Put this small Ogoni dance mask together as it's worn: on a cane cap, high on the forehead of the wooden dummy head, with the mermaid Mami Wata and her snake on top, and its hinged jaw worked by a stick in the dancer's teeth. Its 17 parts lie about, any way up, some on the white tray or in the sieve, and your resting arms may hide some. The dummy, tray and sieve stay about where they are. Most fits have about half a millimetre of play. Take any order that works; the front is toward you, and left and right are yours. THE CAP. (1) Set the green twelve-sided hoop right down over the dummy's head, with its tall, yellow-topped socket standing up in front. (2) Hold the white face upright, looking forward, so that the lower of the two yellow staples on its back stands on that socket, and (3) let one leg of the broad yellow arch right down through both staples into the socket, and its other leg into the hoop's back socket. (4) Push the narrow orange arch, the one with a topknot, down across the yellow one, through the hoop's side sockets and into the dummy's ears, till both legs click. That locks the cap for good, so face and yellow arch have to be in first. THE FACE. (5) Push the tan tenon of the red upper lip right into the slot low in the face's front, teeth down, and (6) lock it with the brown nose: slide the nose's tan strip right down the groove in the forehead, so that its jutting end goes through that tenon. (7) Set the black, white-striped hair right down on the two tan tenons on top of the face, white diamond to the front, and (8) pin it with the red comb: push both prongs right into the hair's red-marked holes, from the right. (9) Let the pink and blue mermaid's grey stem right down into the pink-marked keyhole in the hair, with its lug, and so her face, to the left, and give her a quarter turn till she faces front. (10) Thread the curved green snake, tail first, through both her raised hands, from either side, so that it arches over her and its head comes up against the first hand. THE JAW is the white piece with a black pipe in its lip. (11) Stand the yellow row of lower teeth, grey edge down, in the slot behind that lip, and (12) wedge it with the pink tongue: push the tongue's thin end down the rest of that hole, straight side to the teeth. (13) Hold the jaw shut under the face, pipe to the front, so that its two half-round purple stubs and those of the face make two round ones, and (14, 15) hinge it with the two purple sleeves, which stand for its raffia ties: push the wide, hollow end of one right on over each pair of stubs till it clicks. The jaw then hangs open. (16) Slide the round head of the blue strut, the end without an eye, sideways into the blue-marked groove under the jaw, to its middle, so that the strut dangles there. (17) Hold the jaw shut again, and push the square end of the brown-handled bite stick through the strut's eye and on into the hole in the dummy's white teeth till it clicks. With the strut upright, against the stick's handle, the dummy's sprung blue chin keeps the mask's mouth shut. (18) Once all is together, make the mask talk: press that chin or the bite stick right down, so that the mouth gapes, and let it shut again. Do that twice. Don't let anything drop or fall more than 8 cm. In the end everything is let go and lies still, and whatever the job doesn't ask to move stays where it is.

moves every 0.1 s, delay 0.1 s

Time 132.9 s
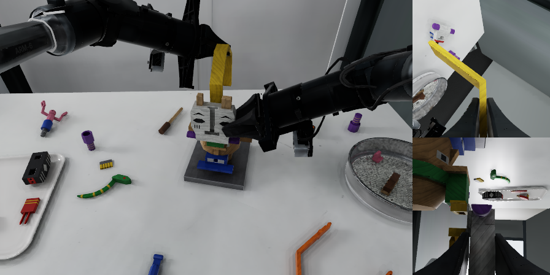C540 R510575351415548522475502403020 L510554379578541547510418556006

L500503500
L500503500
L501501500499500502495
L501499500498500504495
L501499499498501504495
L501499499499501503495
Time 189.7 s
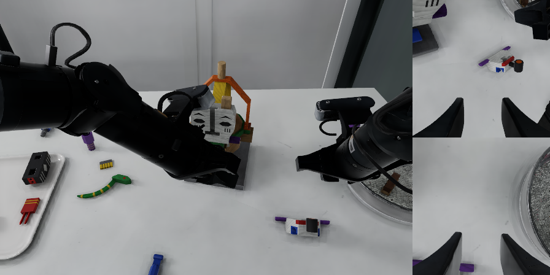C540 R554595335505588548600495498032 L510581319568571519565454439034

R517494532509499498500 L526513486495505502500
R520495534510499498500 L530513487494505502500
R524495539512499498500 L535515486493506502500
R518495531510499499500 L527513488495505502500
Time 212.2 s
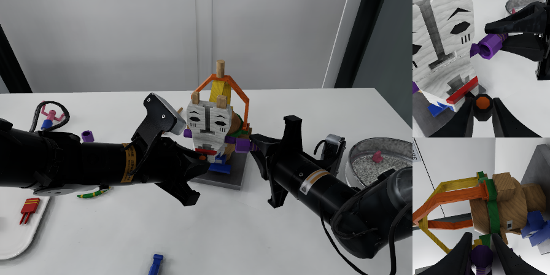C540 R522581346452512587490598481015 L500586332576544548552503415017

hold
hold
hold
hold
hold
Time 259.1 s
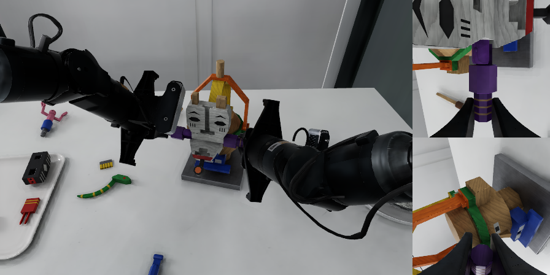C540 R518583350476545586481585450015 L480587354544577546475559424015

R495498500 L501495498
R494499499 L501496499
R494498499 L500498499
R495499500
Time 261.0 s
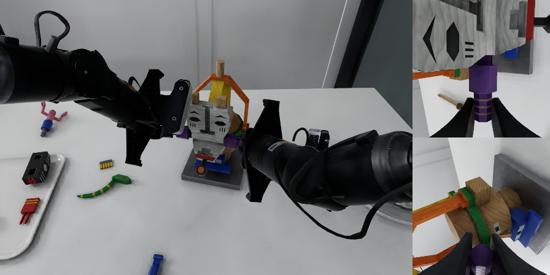C540 R518583350476545586481585450015 L483585353543577547476560424015

R494498500 L510501497
R495498499 L509500497
R495498499 L508500498
R494498500 L508501498
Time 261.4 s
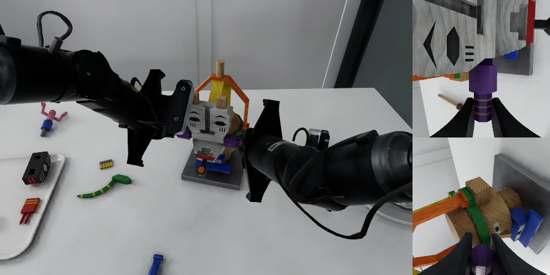C540 R518583350476545586481585450015 L483585352542577547476560424015

R495498499 L508501498
R495498499 L508501498
R494498499 L508501498
R494498499 L508501498
R494498500 L507500498
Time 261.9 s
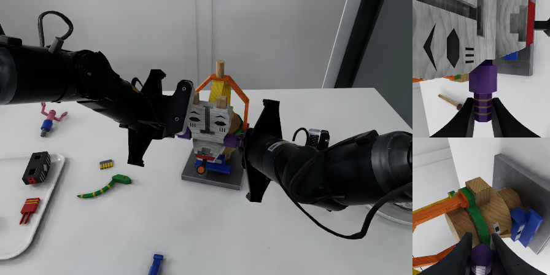C540 R518583350476545586481585450015 L484585352543577547475560424015

R494498499 L503501499
R495498499 L500500500
R495498500
R495498499
R495498499
R498500499500499500517 L499500500500500500517
R501501499500500500517 L499501500500500500517
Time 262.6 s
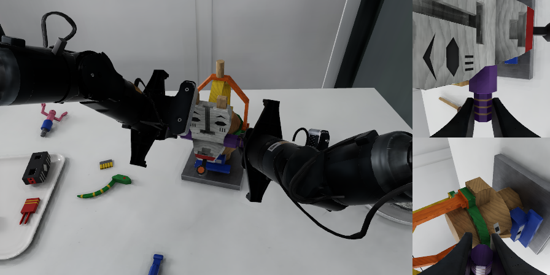C540 R518583350476545586481585450017 L485585352543577547475560424018

R502496491500500500513 L495493495500500500513
R508493483 L486486492
R513491479501499497500 L481483490499495499500
R517493478502498494500 L478486489496490498500
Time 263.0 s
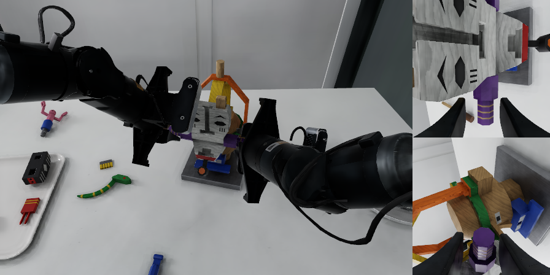C540 R516580347473544586483585451030 L487582350545576547475561425031

R516496481506494489500 L474494493494484497500
R513497483508490486500 L471500497493479496500
R510497484511488485500 L468505501493476495500
R508495484512486484500 L466508503493475495500
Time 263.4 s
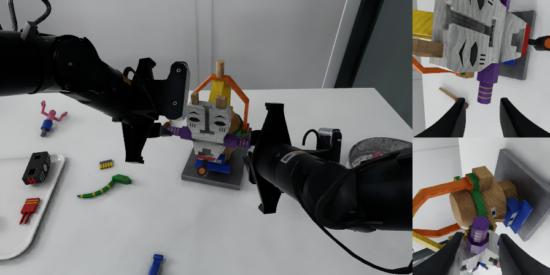C540 R518578340470542586496589455030 L483578347542576550491558419031

R507495483513486484500 L464510506493475495500
R506495482513486484500 L464511508493475495500
R506496481513486484500 L464513509493475495514
R506496481513487484500 L465514509492475495514
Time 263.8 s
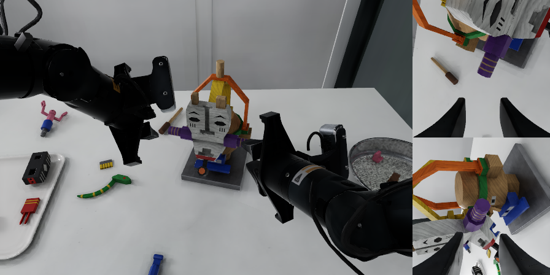C540 R516577333459536584522593471030 L475580348533577555520551416038

R506496481513487484520 L465517508491475495507
R506497482514487484520 L465520508490475495500
R505497482514488484510 L467522509490475495500
R506497482515488484500 L468521509490475495500
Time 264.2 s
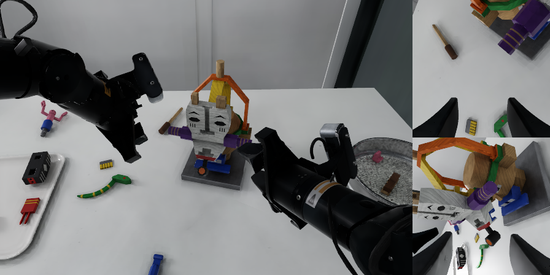C540 R515576326451532581541591490049 L468584350525580555546540421045

R506497483515489484500 L469519510491476495500
R505498484515489484500 L470517510491476495500
R506498486516490484500 L470517510492476495500
R507498488516490483500 L471518510492475495500
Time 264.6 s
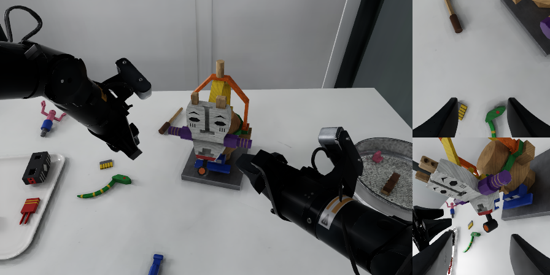C540 R514576320445528578555583509050 L463588353518583552565530430045

R507498490516491483500 L471518510492475495500
R507499492516491483500 L472518510491475496500
R507500495511495489500 L473517509491475496500
R507500497506498495500 L473517509492475496500
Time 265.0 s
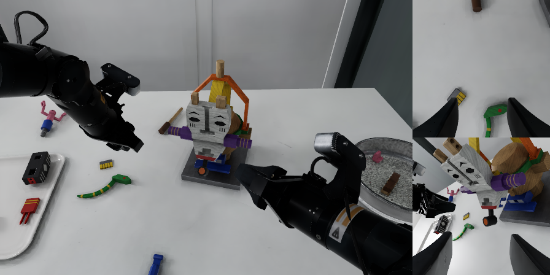C540 R514577317440525576566569529050 L458593356511587548583518447045

R507501499503501498500 L473517508492475496500
R508502499 L474517508492475496500
R508502499 L474516507493475496500
R508503499 L475516507493475496500
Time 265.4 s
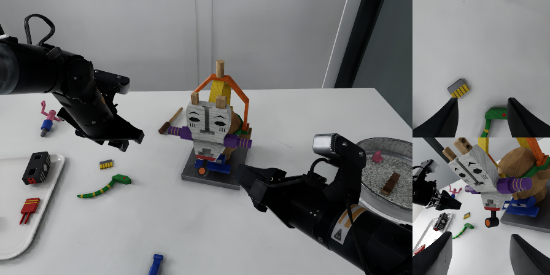C540 R514576316439524575568565534050 L453598359504591542596508473045

R507502500 L476516506493475496500
R505500501 L478514506494476497500
R503499501 L481511504495481498500
R501498500 L482509503496483499500
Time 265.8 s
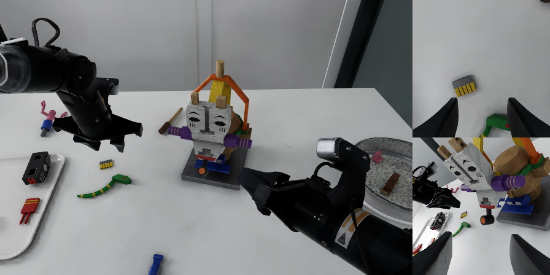C540 R516577316440525576568565533050 L450602361500593537600502496045

L482509503496484499500
L481509503496482499500
L481510503496479498500
L481510503496476498500
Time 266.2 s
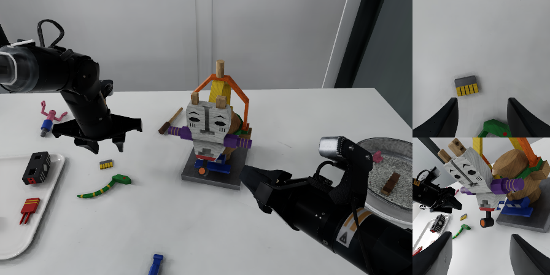C540 R516576316440524577568566533050 L449604363497594534599498513045

L483508502497482499500
L484505500498489501500
L485503500498495502500
L485503500499497503500
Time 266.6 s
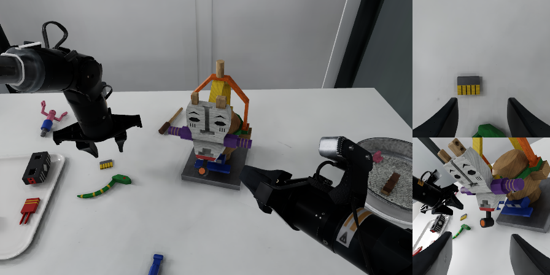C540 R516576316440524577568566533050 L448605363495595531596496527045

L485502500499498503500
L485503500499498503500
L487503500499499502500
L492503499
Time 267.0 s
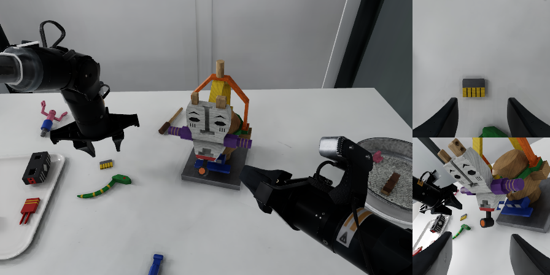C540 R516576316440524577568566533050 L446605364494595531596497528045

L496502498
L499502498
L500502498
hold
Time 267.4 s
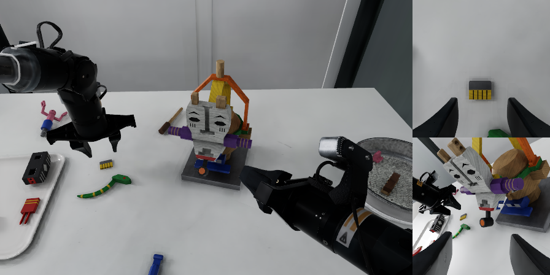C540 R516577316440524577568565532050 L445605363493595531596498529045

hold
hold
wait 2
L499508502
L497515504
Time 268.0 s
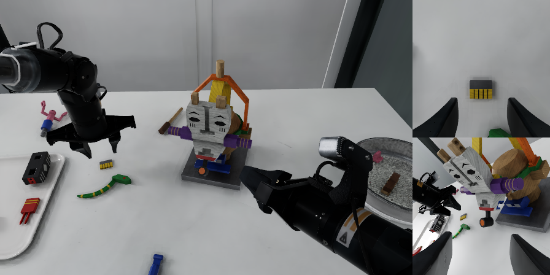C540 R516577316440524577568565532050 L445606363492595530596498529045

L497517505
L497516506
L498513507
L499510507
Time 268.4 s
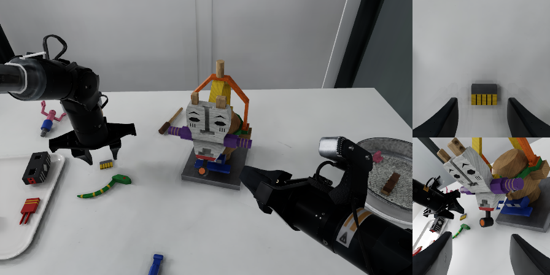C540 R516577316440524577568565532050 L444612363492595529596499529045

L499509507
L499508506
L499507506
L499506506
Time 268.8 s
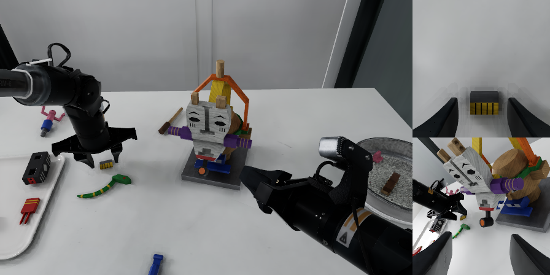C540 R516577316440524577568565532050 L443615364492595529596499529045

L499506505
L500504505
L500501504
L500500504
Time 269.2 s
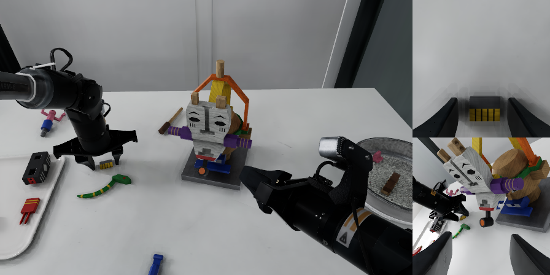C540 R516577316440524577568565533050 L443616365492595529596499529045

L500499504
L500499504
L500499504
L500499503
L500500502
L500500502500500500460
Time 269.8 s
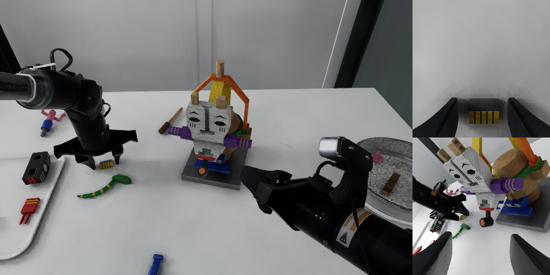C540 R516577316440524577568565533050 L443617365493595530596499528045

L500500501500500500460
L500499501500500500470
L500499500500500500474
L500500500500500501474
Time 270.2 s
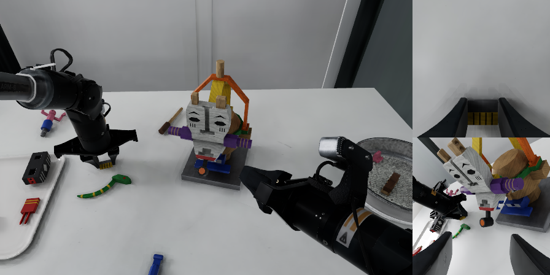C540 R516577316440524577568565533050 L443617366493595530596498528027

L500500500500500500474
hold
hold
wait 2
R494500504497498499471 L501491499499498498490
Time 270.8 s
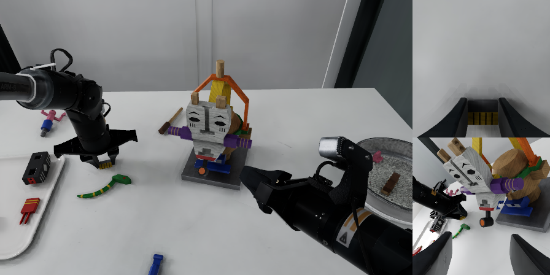C540 R516577316440524577568565533050 L443617366492595530596499528027

R487499507494497497471 L502483498499496497490
R475496512491496496484 L508477493497492491490
R466494516489495495500 L514473489496489486490
R465494515487496495500 L522470483495489482490
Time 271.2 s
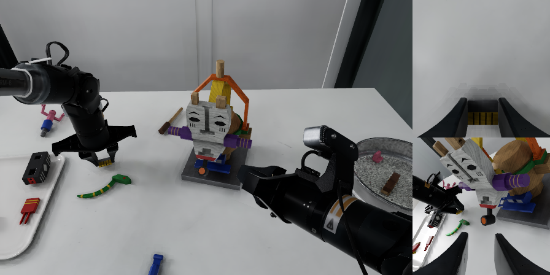C540 R510576319439533572570566529022 L444612364497596527593494535027

R468498514485497494500 L528470480494490480490
R475500510484499494500 L533471477493492480490
R480501508484501494500 L535474475492493481490
R486501506488501495500 L528480479494496485490
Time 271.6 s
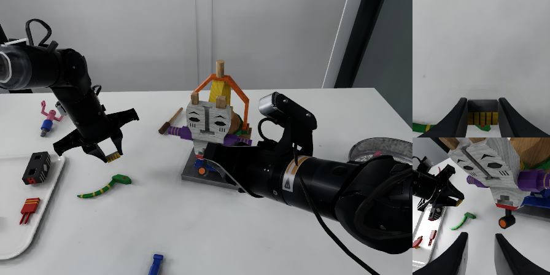C540 R501574323441548565573565519022 L453603359514597521586477546027

R489501505489502496500 L529481478494496486490
R490500504488503496500 L533481476494496485490
R491499504489502496500 L532482477494497486490
R493498503489503496500 L535482475494496485490
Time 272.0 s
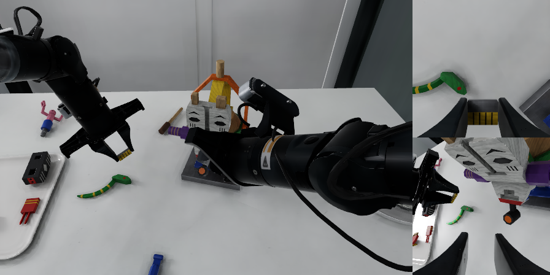C540 R498573325444557560576564511022 L460598355526595519580468551027

R494499503489503497500 L537481474493496485490
R494499502490503497500 L535483475493496486490
R495499502490503496500 L537482475493495485490
R496499501489504496500 L538482473492493485490
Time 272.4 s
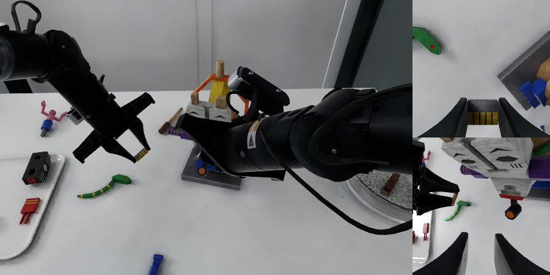C540 R496572325448566555579561501022 L471593349539591515572460557027

R497499502490504496500 L533484477493494487490
R498500501494502497500 L532485478493493487490
R499501502497501499500 L529487480493493487490
R499501502 L527488482493493488490
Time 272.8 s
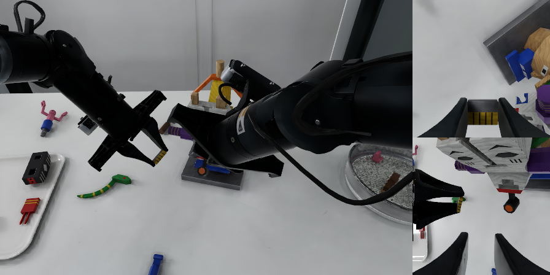C540 R495572325452572550581558493022 L480589343550586511562455565027

R498500503 L519491488495495491490
R499500503 L517492491495494492490
R499500503 L515492491495493492490
L515492491495493492490
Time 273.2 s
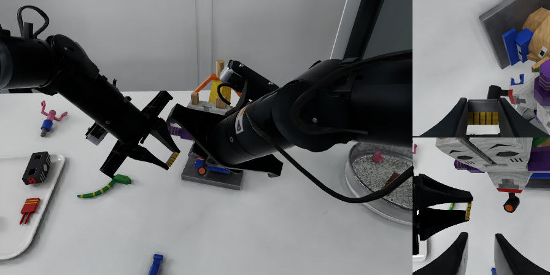C540 R495572326452573550581558493022 L486587339558581510552455573027

L514493491495494493490
L512493493496495494490
L512494493495494494490
L512494494494493492490
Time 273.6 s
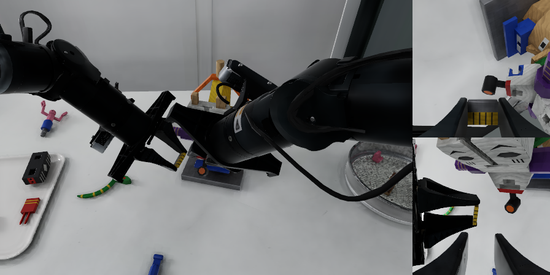C540 R495572326452573550581558493022 L489586338561578509545455577027

L512493493493492491490
L510494494494493493490
L507494496496495495490
L505495497498498497490
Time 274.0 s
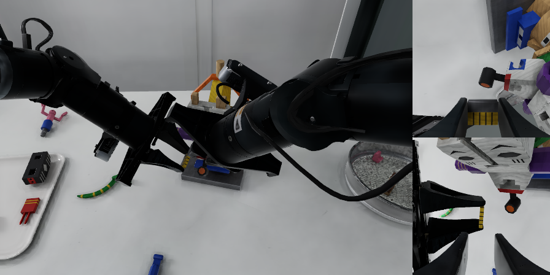C540 R495572326452573550581558493022 L491585337566575509537458583027

L504496497
L503496497
L503496497
L502497497
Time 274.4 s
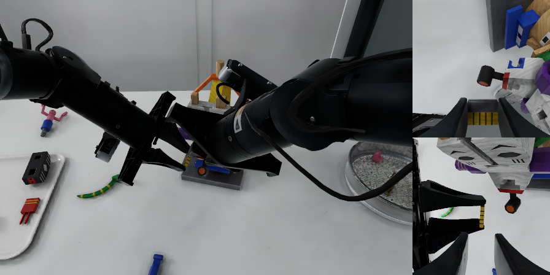C540 R495572326452573550581558493022 L492585337567574509535458584027

L502498498
hold
hold
hold
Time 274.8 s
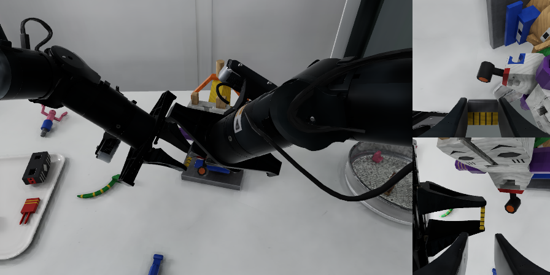C540 R495572326452573550581558493022 L492584336567573509535458584027

hold
R497507505500501499500
R493512509
R493513511500502500500
R493510511
R493507510
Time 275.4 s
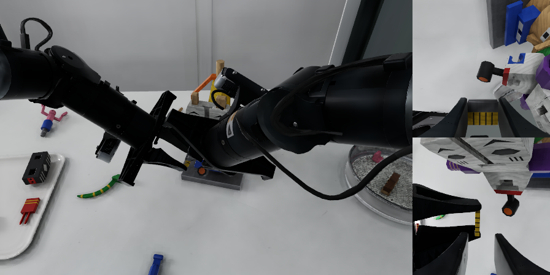C540 R493576328454574549582557490022 L492584336567573509534458584027

R493505509
R494504508
R495503508
R495503507
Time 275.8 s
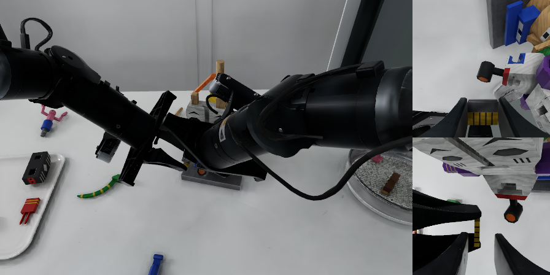C540 R492579330454574549581557490022 L492584336567573509534458584027

R495502506
R495502506
R497500505
R498499504
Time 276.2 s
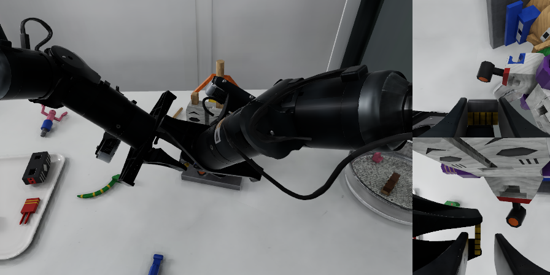C540 R490581332454574549581557490022 L492584336567573509534458584027

R499498503
R499497502
R499497502
R499497502
R499498502
hold
